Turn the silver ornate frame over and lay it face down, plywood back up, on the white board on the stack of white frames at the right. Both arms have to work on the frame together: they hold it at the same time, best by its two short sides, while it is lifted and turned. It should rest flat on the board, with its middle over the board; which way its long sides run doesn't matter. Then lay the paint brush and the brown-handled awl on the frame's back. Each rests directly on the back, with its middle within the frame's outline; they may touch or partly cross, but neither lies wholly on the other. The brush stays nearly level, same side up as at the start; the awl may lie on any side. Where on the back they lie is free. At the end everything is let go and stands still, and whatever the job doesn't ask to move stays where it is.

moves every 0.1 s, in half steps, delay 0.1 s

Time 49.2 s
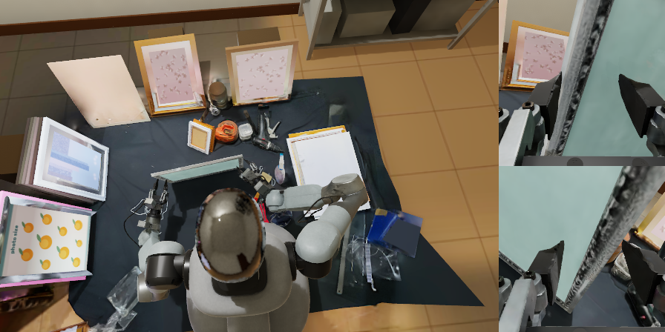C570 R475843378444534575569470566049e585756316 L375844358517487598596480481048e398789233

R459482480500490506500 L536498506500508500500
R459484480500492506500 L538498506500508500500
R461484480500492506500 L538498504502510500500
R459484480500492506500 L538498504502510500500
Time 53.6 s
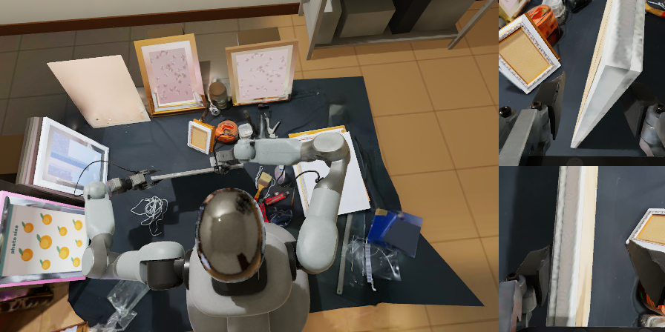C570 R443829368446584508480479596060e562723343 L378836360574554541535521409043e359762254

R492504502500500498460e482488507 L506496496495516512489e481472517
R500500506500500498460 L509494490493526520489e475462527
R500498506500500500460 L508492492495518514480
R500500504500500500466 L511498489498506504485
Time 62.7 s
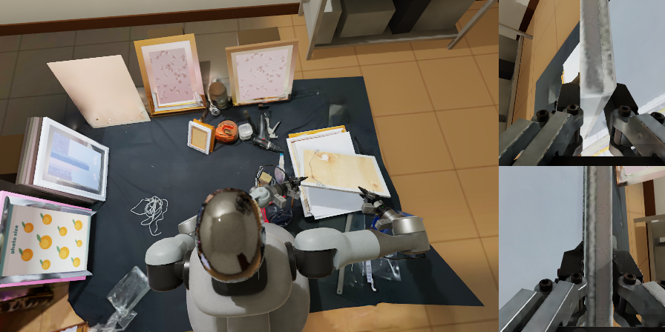C570 R626851345460548578508417555016e618734274 L564854359582537543492583444016e430793283

R507504516 L509496513498500498490
R505504510498500500490 L508496508
R502502506 L506494506
R500500504 L504494506
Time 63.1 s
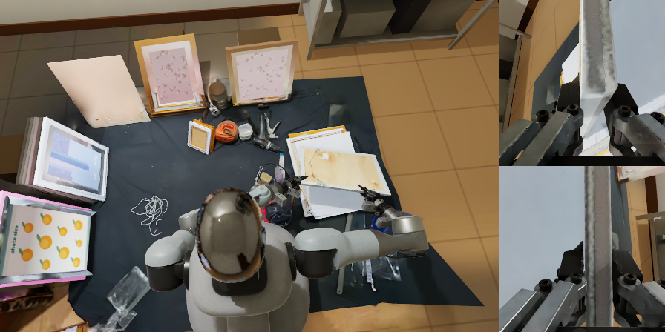C570 R627852347460549578509418557016e618735274 L565855360583537542492582443016e430791288

R500500504 L502492504
R500500504 L502492504
L502492504
L502492504
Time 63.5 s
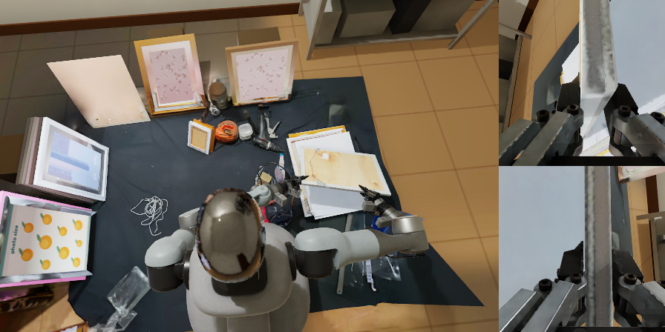C570 R627852347460549577509418557016e617735274 L565855360583537542492582443016e429790289

L502492504
L502494504
L502494504
L502494504500500498540
L502494502500500498540
L500498504500500500535
L496508500500500502517
L496508500500500502505
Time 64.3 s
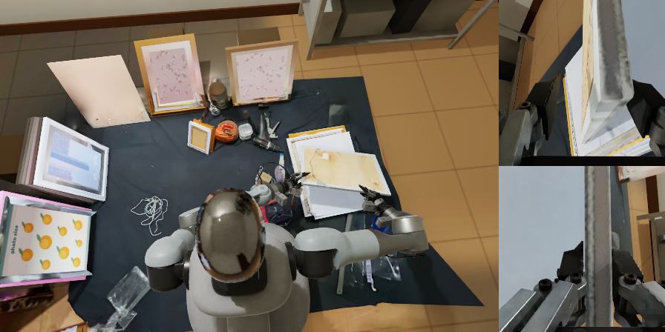C570 R627852347460549577509418557017e617735274 L566853361583536542493582443052e430790290

L496506500
L498504498
L498504498
R500502506500500498518 L483496489
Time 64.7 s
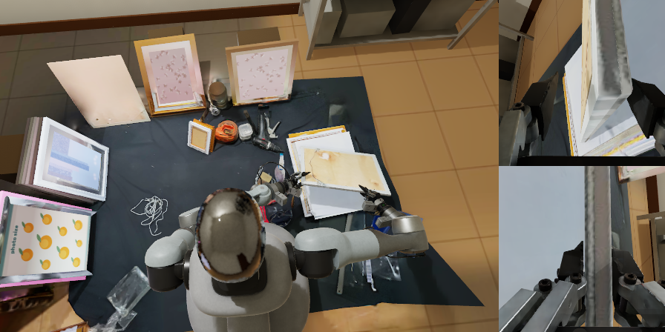C570 R627852347460549577509418557017e617735274 L565854361583536542493582443055e429790289

R500502508500502498518 L465488482
R502504508500504498531 L453474473
R509502511502506498522 L452460467
R512506509502508496514 L450454465
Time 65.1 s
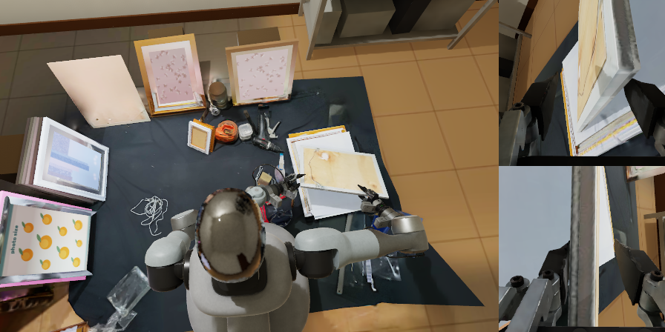C570 R627855346462553576508420559041e617735274 L557852357582538542491582443055e420791287

R512502507504506498505 L473460481
R516516501502506498516 L470464490e454488502
R526530501500510494515 L449468489e438484501
R530542496498512492511 L430468490
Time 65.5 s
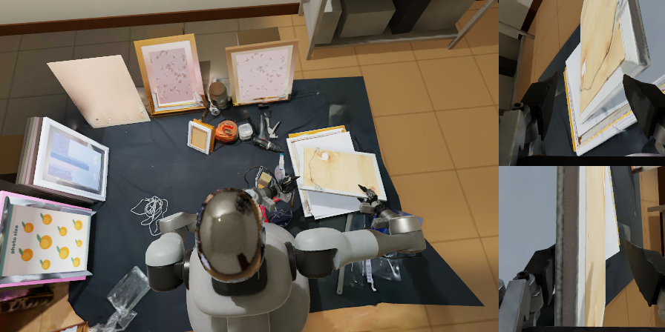C570 R628861345466554577509421560058e616738274 L548846354583537542492582443055e409789284

R524520501500508494500 L464472490
R530528502500508494500 L464472492
R540540502500510492500 L449472489
R536556496498510492500 L430472492
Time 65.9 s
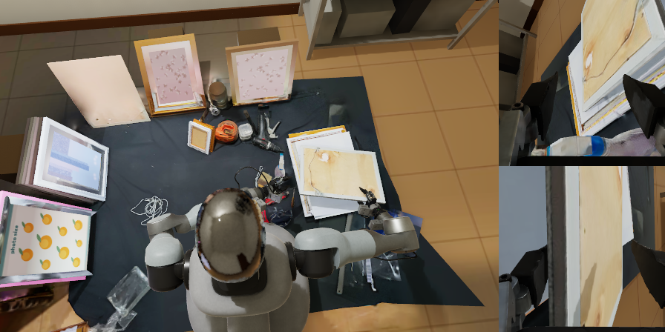C570 R632870342473558577509422562065e614744275 L538842352583537542492582443055e398786283

R530526502500508494500 L462476492
R532526508502508494500 L462476494
R540538510502510492500 L449474489
R534556506499510490500 L428474494
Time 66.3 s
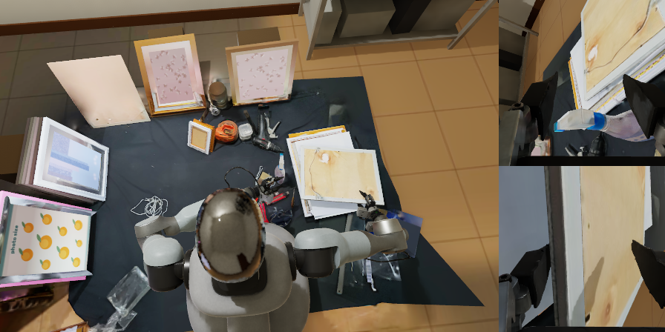C570 R635881340479562576510424565065e609754274 L527838351583537542492582443055e388783280

R528528509500508492500 L460478494
R528502509504506494500 L460480494
R528498507504506494500 L446478491
R520506501502506496500 L428478496
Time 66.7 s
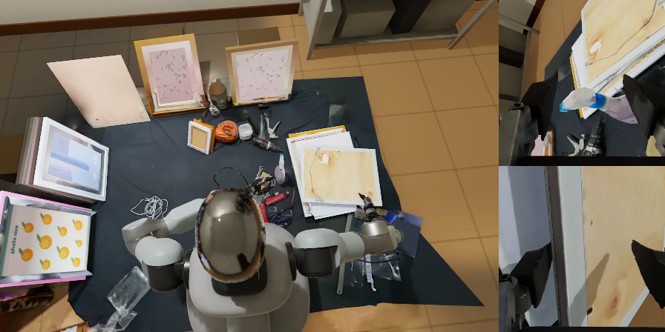C570 R638889339484565575510426566065e603763273 L516835349583537541492582443055e379778277

R516498507504504496500 L460480496
R514498497502504494500 L460482496
R515498487500504494500 L444480493
R515498477 L426482498e454464465
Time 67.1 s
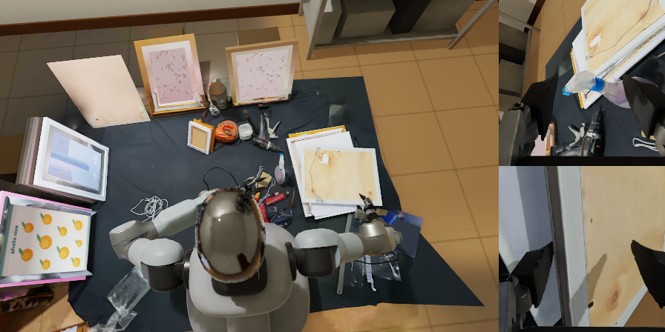C570 R639890339487564576511425565064e602765273 L505832348583537541492582443055e370772273

R515498479 L458484498e475480475
R511498483 L458488496500496500500
R509498482498502496500 L444484495500494498500
R511498479e517482487 L428484498500492500500
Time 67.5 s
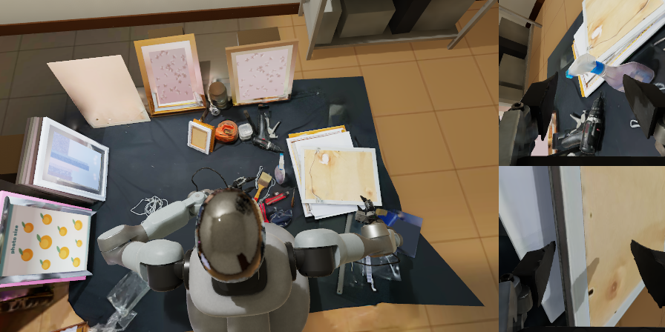C570 R640890336489564576510425565064e603763271 L494829348582537543493582443055e364766268

R507498484 L456488500
R507498490 L458486500500494498500
R504498492498502498500 L444484499500494498500
R505498488 L426488502500492500500
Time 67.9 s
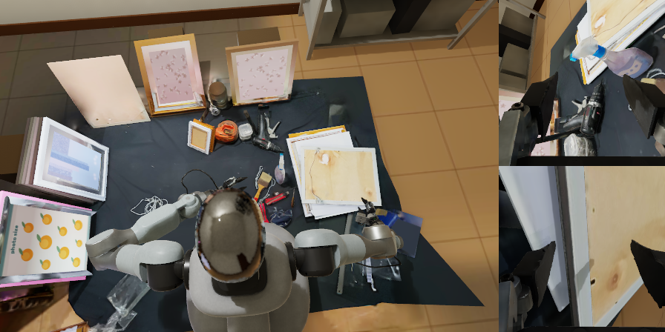C570 R641890333490565575510425566064e605762270 L482828347580537547496582442055e358759263

R502498492 L458488502
R501494486 L458490502500494500500
R499490476 L444486503500494498500
R498488470 L426488506500492500500
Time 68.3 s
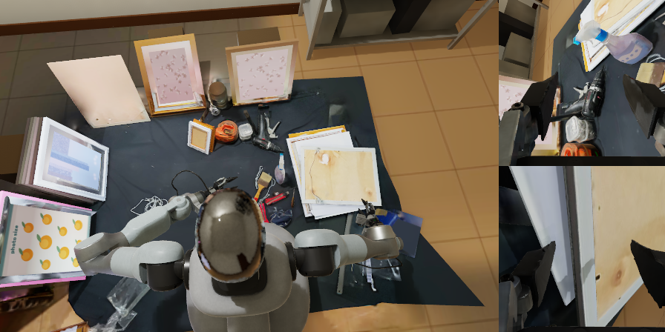C570 R641890330491566575510426567064e606759269 L471826348578537550498581442055e353752260

R501488484 L454492506
R498460492 L456492506502496500500
R494432496 L446488507502494498500
R490416493 L425494510500492500500
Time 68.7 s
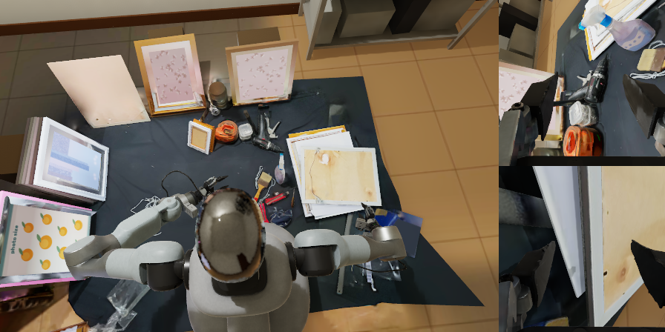C570 R640886325491567574510427567064e610753268 L460824349576537553501582442055e349745257

R484444499 L452496505
R490474503 L449496509500494500500e493480484
R498488508 L439492511500492500500e491474481
R505488510 L427496512500490502500
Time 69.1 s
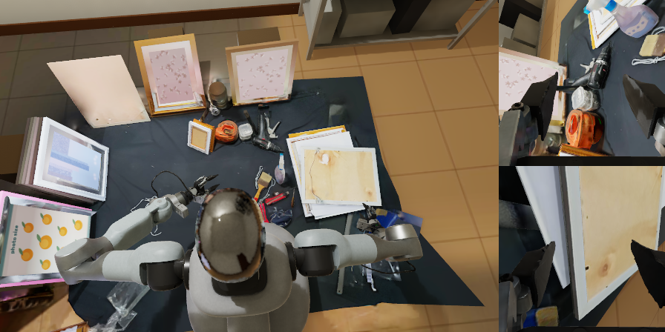C570 R637878323490567574510427567064e616742268 L449823350574537556503582442055e347739254

R507488510 L452496507
R509488511 L464498506500496500500
R509488511 L464496508
R508492506 L462498508502496500500
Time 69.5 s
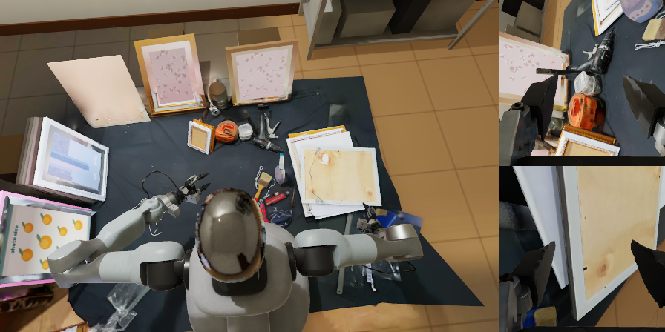C570 R637878324491566574510426567064e616742268 L439822351572537559505581442055e345734252

R506496504 L468500508
R504498502 L478500505500496500500
L480498505
L484498503
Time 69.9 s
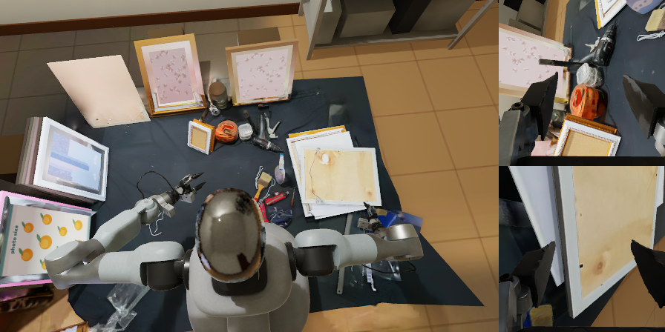C570 R638877324491566575510426566064e616742268 L433823352570537561506582443055e345732251

L484498503
L484498505
L482496505500496500500
L488496505
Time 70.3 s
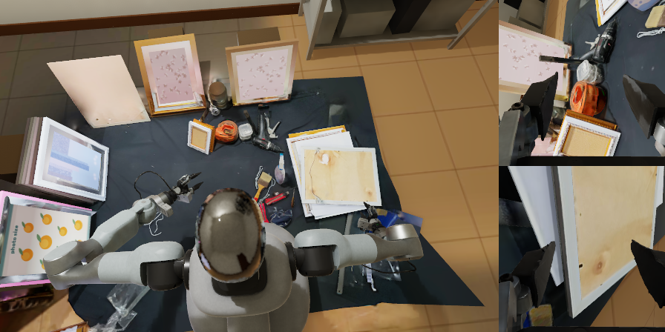C570 R638877325491566575510426566064e616742268 L430823353570537561507582443055e345731251

L498498502
L502496502
L502496500
L502496500
L502496500
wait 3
R472490504496494496491
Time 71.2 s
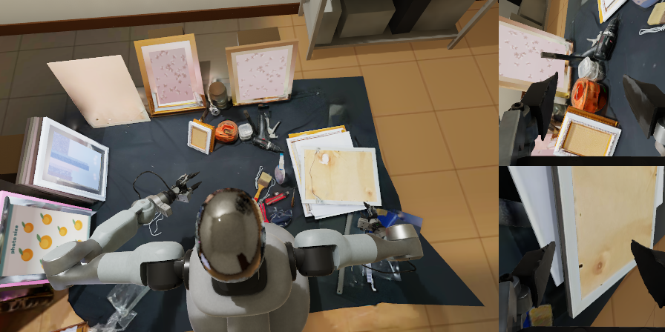C570 R638877325491566575510426566064e616741268 L429822353569537562507582443055e344730251

R443480509492486494490
R427472514492484494492
R453482510496492498500
R450484507494492498490
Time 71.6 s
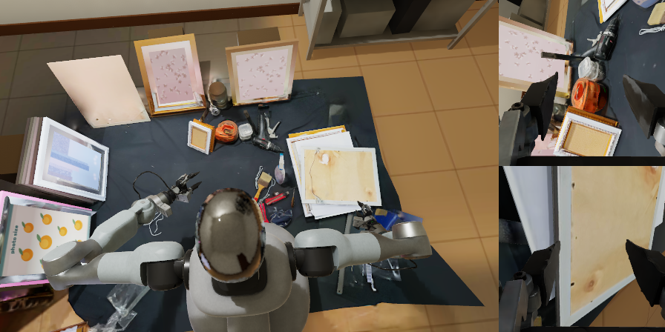C570 R629874326488569571501428570055e619733270 L429822353569537562507582443055e344730251

R442482507490488493490
R427472516492486494492
R449482511496492498500
R449486511496490496500
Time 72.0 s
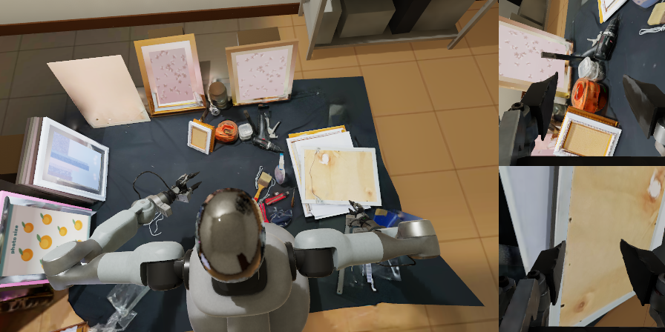C570 R618871327485574566493433573046e620725270 L429822353569537562507582443055e344730251

R441492511492486492500
R425486518492484494500
R449488513496492498500
R453492514494490496500
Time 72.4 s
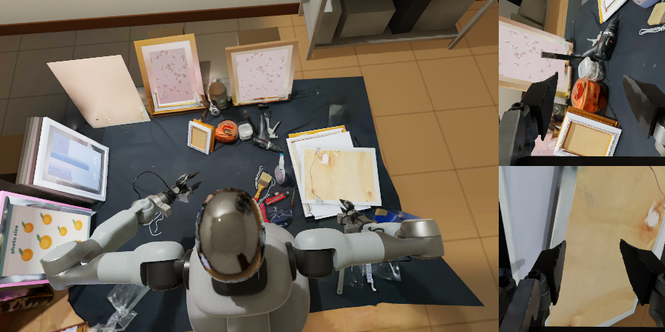C570 R606870329483578561483437576046e621721270 L429822353569537562507582443055e344730251

R443498511491486489500
R425492522492484492500
R449492513496490496500
R453492514494490496500
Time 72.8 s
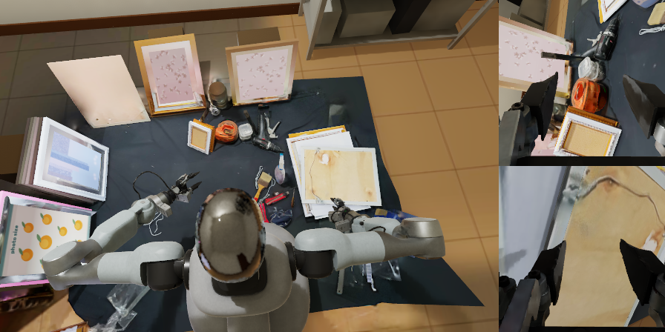C570 R595870331482582554472443577046e621720270 L429822353569537562507582443055e344730251

R443496509490486491500
R423492522492482492500
R447494515496490496500
R447494515496490498500
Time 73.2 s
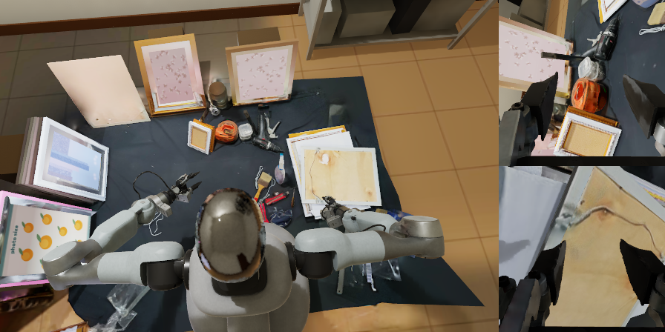C570 R584870332482586547462449577046e621720271 L429822353569537562507582443055e344730251

R441498511490486491500
R419494520492482494500
R443492517496490498500
R449494513494490496500e496522500
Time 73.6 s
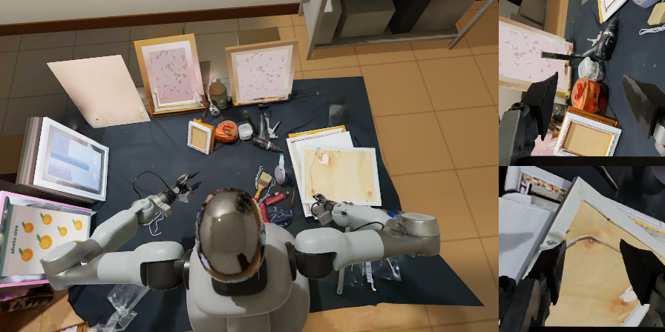C570 R573870334481590540452456576046e620723273 L429822353569537562508582443055e344730251

R441498513492486492500e494530504
R415494517492484494500
R447496509494490496500
R449494515496490496500
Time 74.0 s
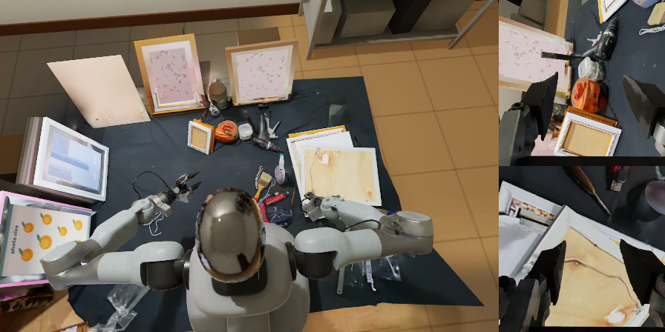C570 R562870335483593533443463574046e619729275 L429822353569537562508582443055e344730251

R443498513492486492500
R415494517492482494500
R445492515496488498500
R447494513494488498500
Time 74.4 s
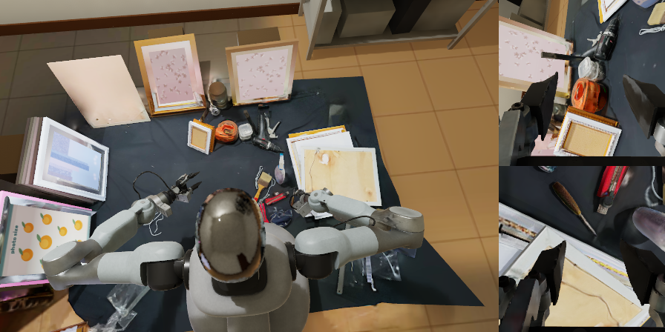C570 R551870337485595527434470569046e616736280 L429822353569537562508582443055e344730251

R443498511490486491500
R419496518490482491500
R449496511496490496500
R451498511496490496500e477536521
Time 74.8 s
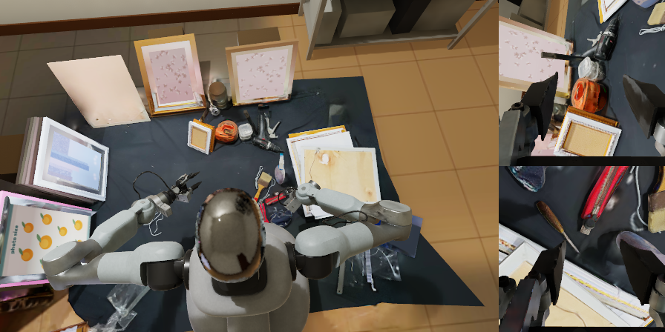C570 R539869339487597519427478564046e611744286 L429822353569537562508582443055e344730251

R445502509492488492500
R417500516490484495500
R453498516496490496500
R459508514496492496500
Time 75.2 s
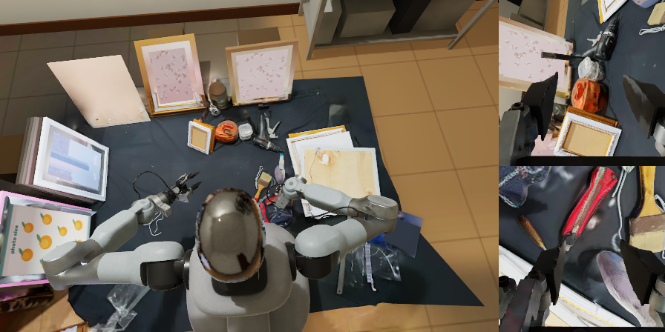C570 R527869341490599513420484558046e604752293 L429822353569537562508582443055e344730251

R450520507494490494500
R425520514494488496500
R457512510496494496500
R461518510496494496500
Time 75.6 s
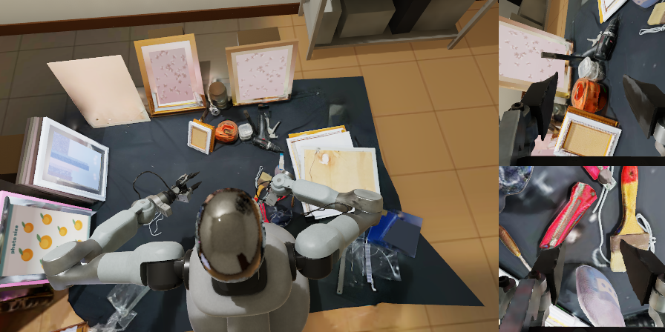C570 R517872342492599509416489553046e596759301 L429822353569537562508582443055e344730251

R453528510494490494500
R437530511494488494500
R463520510496494496500e453530518
R474520509496496496500e463524512
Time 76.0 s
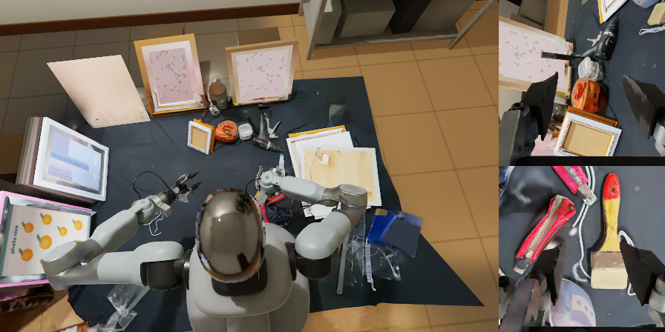C570 R507877344495600505412493548046e586765307 L429822353569537562508582443055e344730251

R476520507496496496500
R470516506496494496500
R482514507
R484512505498498498500
